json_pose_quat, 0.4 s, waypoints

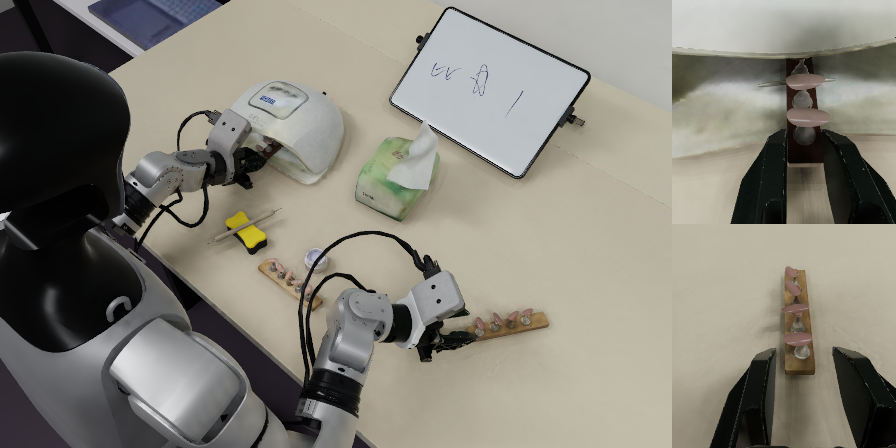R 326 -260 40, 71 -57 -42, -63 -78 1, 33. L 385 189 21, 85 1 -52, 0 -100 -1, 18. Camera -57 -358 739, 46 39 -80, 63 -77 -1
{"right": {"position": [0.326, -0.260, 0.040], "rotation": [0.182, 0.796, -0.277, 0.507], "gripper": 0.033}, "left": {"position": [0.385, 0.189, 0.021], "rotation": [0.006, -0.872, 0.005, -0.490], "gripper": 0.018}}

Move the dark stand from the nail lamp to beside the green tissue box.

{"right": {"rotation": [0.183, 0.795, -0.278, 0.507], "gripper": 0.034}, "left": {"position": [0.283, 0.181, 0.043], "rotation": [-0.009, -0.869, 0.017, -0.495], "gripper": 0.003}}
